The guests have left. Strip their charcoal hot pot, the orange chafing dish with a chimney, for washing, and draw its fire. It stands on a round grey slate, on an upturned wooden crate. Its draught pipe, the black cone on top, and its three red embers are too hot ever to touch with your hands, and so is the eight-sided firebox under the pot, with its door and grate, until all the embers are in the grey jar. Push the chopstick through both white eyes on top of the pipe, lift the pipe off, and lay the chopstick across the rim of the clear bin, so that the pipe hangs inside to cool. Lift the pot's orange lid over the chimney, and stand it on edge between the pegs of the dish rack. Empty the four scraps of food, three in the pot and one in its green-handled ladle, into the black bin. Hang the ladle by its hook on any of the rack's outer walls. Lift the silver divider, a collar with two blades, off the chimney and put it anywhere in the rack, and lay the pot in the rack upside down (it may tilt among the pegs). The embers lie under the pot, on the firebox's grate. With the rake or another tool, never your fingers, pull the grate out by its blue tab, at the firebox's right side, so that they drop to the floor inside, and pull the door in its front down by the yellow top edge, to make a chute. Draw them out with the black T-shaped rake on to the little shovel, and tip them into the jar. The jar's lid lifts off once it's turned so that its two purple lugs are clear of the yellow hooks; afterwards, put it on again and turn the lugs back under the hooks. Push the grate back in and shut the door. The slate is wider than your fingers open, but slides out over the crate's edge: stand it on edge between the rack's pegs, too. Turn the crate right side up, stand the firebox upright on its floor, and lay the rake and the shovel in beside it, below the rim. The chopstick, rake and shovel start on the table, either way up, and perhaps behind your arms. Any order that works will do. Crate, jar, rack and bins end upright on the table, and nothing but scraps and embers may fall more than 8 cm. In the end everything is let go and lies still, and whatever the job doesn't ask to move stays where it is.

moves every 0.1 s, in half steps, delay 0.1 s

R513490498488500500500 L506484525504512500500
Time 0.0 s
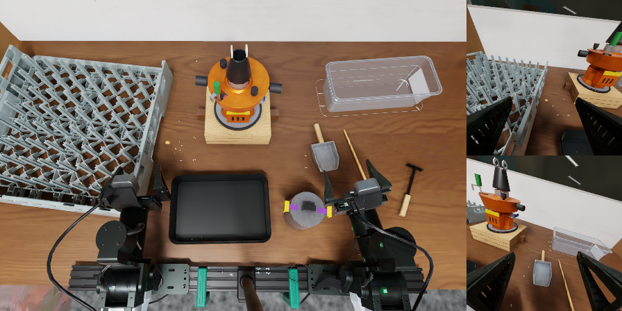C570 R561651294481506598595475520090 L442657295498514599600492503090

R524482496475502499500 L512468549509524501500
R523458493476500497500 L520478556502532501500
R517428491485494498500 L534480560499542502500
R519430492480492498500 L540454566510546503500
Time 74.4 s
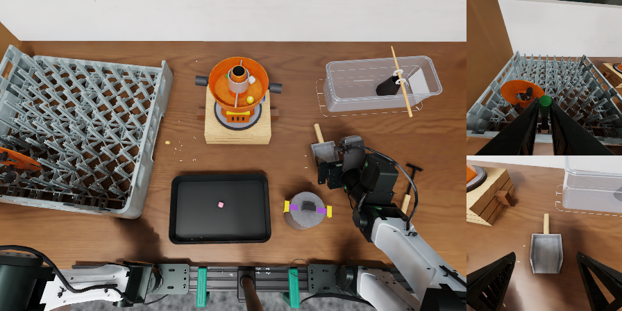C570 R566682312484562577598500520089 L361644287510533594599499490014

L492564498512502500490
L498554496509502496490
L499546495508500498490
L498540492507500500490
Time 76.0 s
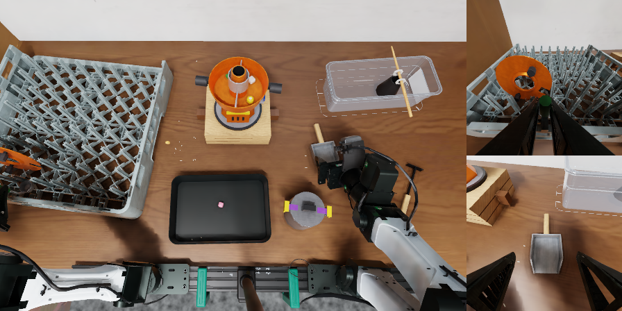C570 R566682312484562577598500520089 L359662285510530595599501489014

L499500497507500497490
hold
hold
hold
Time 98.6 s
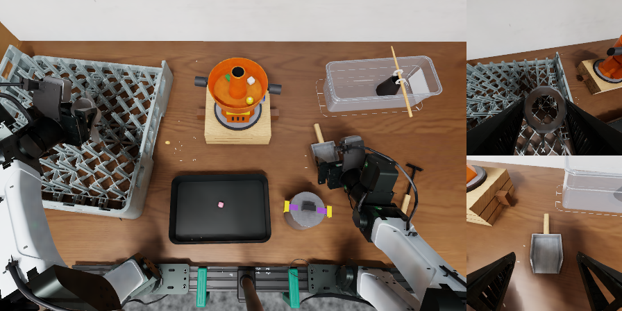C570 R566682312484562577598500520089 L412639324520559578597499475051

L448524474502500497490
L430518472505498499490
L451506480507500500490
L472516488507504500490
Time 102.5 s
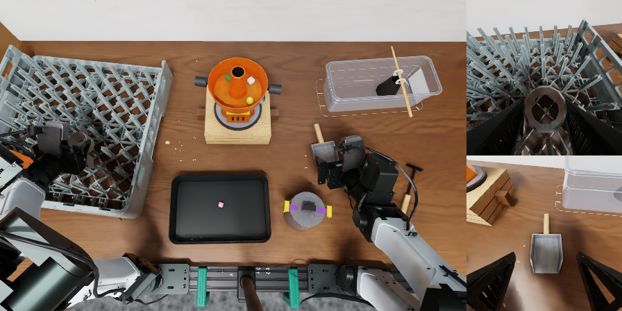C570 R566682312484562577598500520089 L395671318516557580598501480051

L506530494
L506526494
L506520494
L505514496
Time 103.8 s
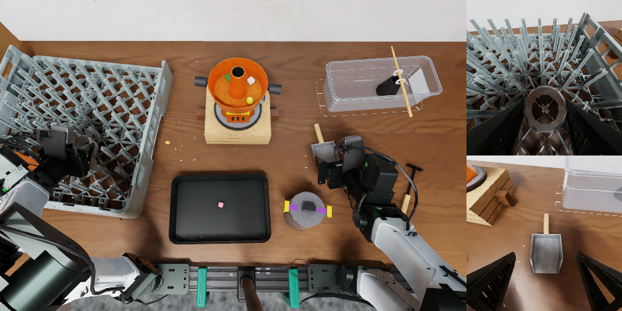C570 R566682312484562577598500520089 L395675317517558580598499479051

L500500500500502500512
hold
hold
hold
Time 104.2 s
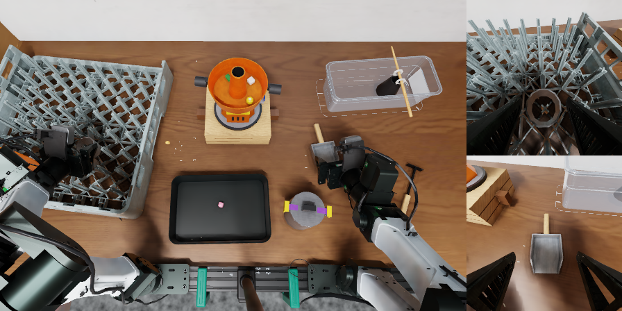C570 R566682312484562577598500520089 L396675318518558580598500478063

L494456499502498501500
L489412496504498505500
L485374491508498510500
L482348491514500515500
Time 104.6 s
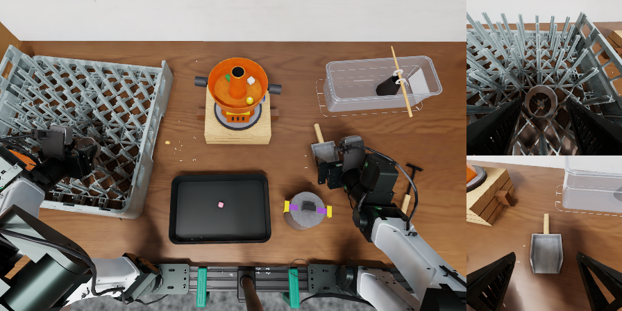C570 R566682312484562577598500520089 L396672315520560577598494479063

L509376501521510520500
L535414512526520523500
L554450519531528523500
L561470523532530524500
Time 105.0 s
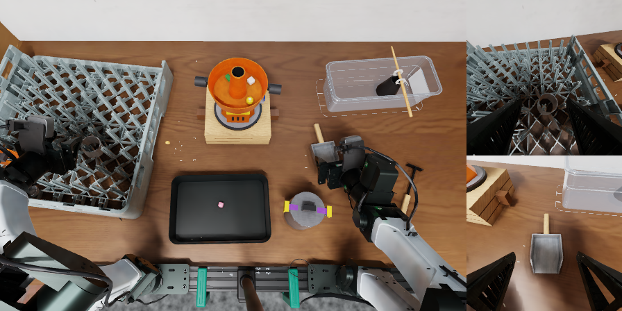C570 R566682312484562577598500520089 L396655315518554582597505476063

L571484522532534521500
L574486521532534521500
L574486521533534522500
L575486519534534521500
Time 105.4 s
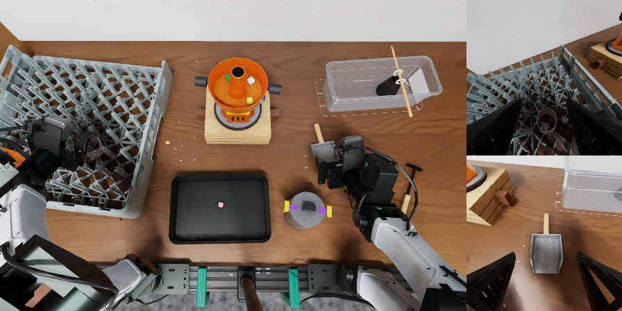C570 R566682312484562577598500520089 L404654319525542587590523464063

L573494518531534519500
L573500518529534517500
L573502518527532516500
L572510515526532515500
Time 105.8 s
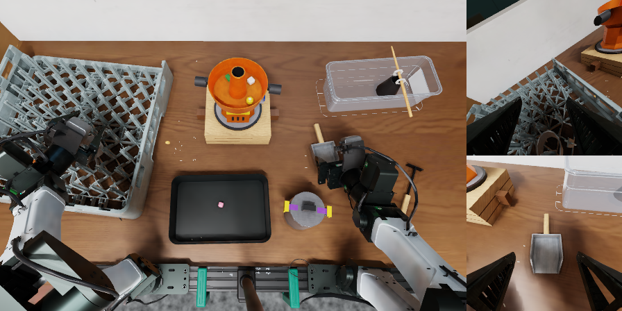C570 R566682312484562577598500520089 L412651324535528590579543456063

L571510514526532515500
L570508516526532515500
L570508516526532515500
L569508513526532515500
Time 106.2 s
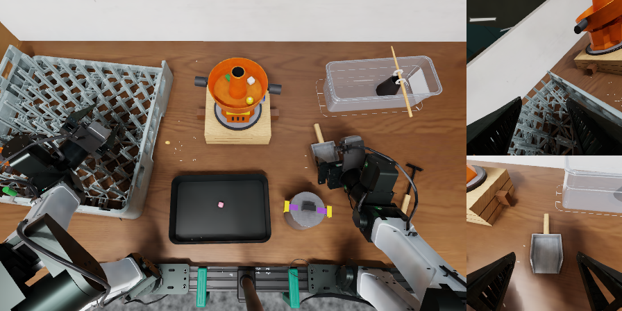C570 R566682312484562577598500520089 L421651328546516587564561454063

L568506515525530517500
L567504517526530518500
L565498520528530519500
L559494522530530520500
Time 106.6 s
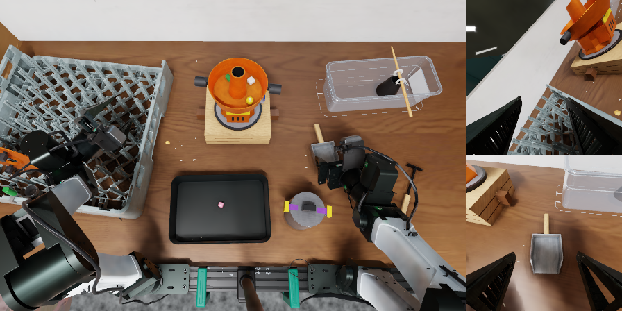C570 R566682312484562577598500520089 L431650331559507580549576457063

L560490524532530521500
L559486526533530522500
L560490524533528522500
L560490524533528522500
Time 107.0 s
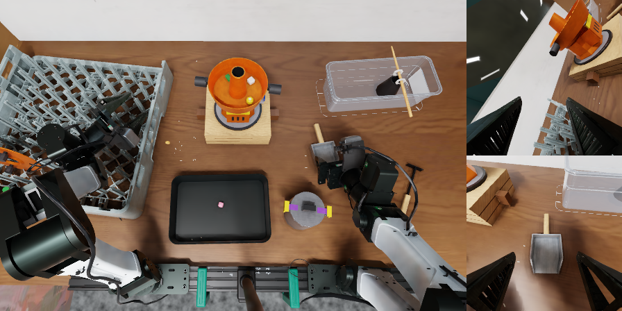C570 R566682312484562577598500520089 L439650334571502571532588466063

L560490524533528522500
L560490524535528523500
L560490524535528523500
L561492523535528523500
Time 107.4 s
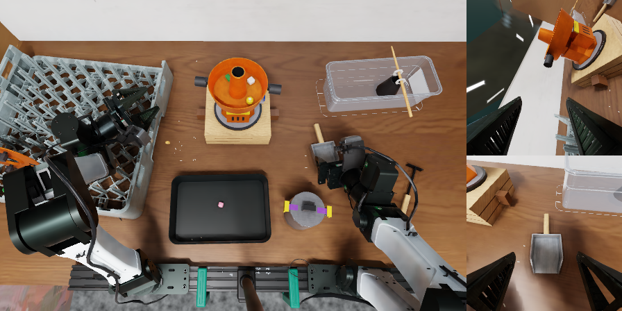C570 R566682312484562577598500520089 L448650338581500559517596477063

L561490523537528524500
L561492523538528523500
L559492526531520519500
L556494527520510510500
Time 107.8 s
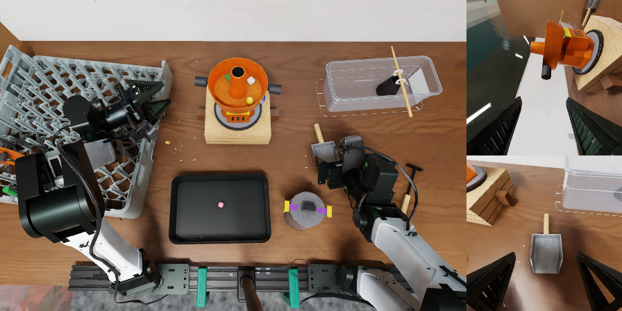C570 R566682312484562577598500520089 L457649341589501545503600492063

L550492525516502508500
L542492527511498504500
L534492529510494503500
L526490530508494502500
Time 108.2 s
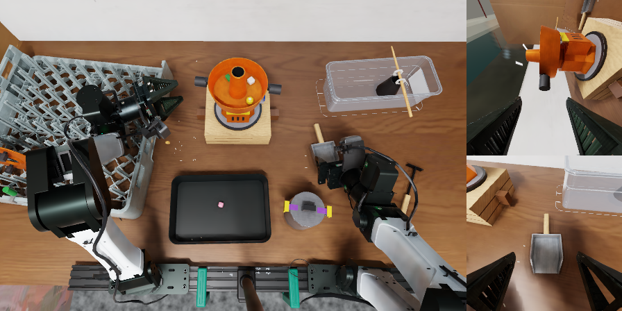C570 R566682312484562577598500520089 L464649343592501540499600498063

L523492528504492500500
L518492525504492500500
L511498516501494498500
L505502510
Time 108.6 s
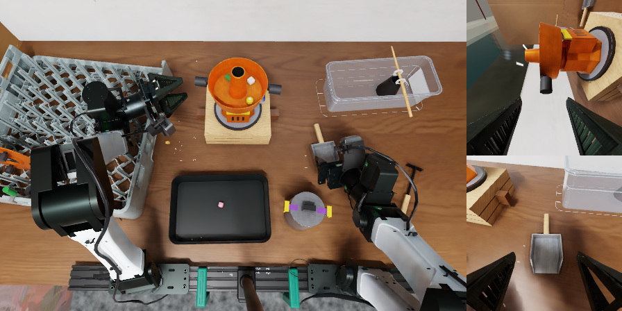C570 R566682312484562577598500520089 L467649344591501540498600501063

L501506505
L501504505497496498500
L501506505494496499500
L504506505492496498500
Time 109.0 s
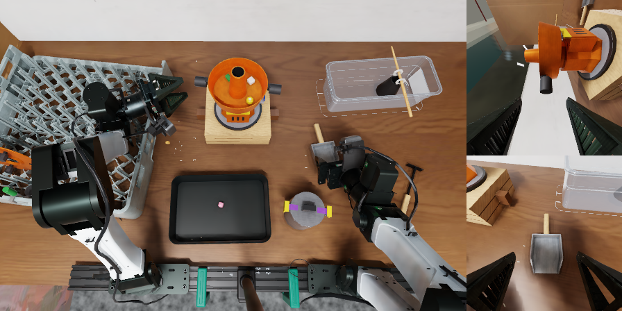C570 R566682312484562577598500520089 L467649345591501541498600502063

L504502505
L506500506
L506500506
L502500504
L502500504
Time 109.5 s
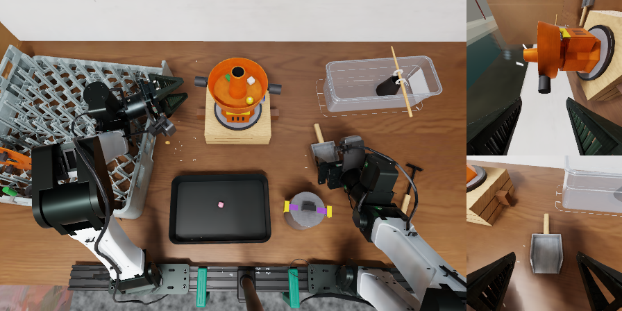C570 R566682312484562577598500520089 L467649345591501541498600501063

hold
hold
L504500498
L504500498
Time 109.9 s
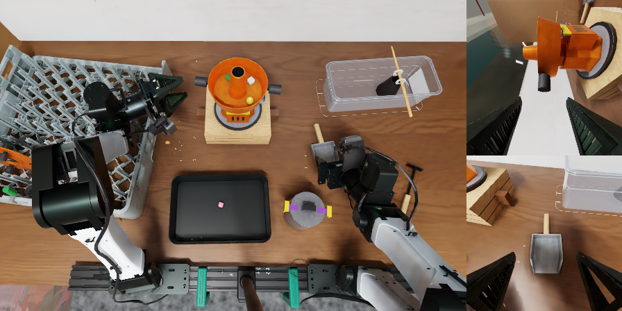C570 R566682312484562577598500520089 L466650345590501543499600500063

hold
hold
hold
hold
L520496510503502499481
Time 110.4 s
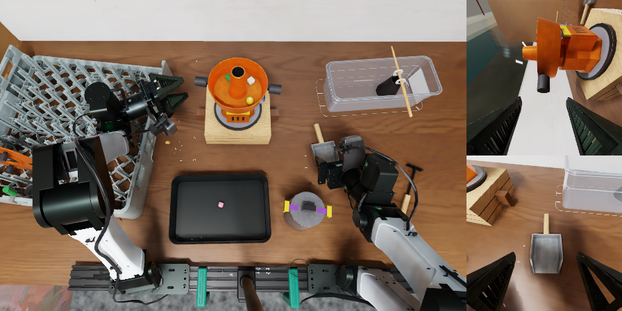C570 R566682312484562577598500520089 L467650345590501543499600499063

L535496519503504499481
L541496525503504499491
L526496527
L516498528
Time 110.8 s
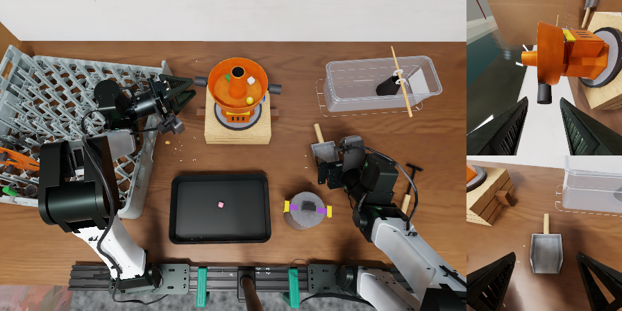C570 R566682312484562577598500520089 L473649346592501540499600499045

L514500527502500501500
L517500526
L514500523
L513500522
